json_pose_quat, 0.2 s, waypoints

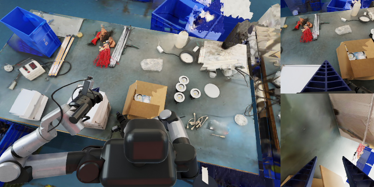R 331 152 46, 60 44 -67, 44 53 73, 58. L 375 226 462, 80 -21 -57, -29 -95 -5, 0. Camera 24 6 1213, 39 -2 -92, -1 -100 2
{"right": {"position": [0.331, 0.152, 0.046], "rotation": [0.213, 0.345, 0.847, 0.344], "gripper": 0.058}, "left": {"position": [0.375, 0.226, 0.462], "rotation": [0.047, 0.874, -0.142, 0.463], "gripper": 0.000}}

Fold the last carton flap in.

{"right": {"position": [0.345, 0.148, 0.050], "rotation": [0.217, 0.344, 0.847, 0.342]}, "left": {"position": [0.375, 0.226, 0.461]}}
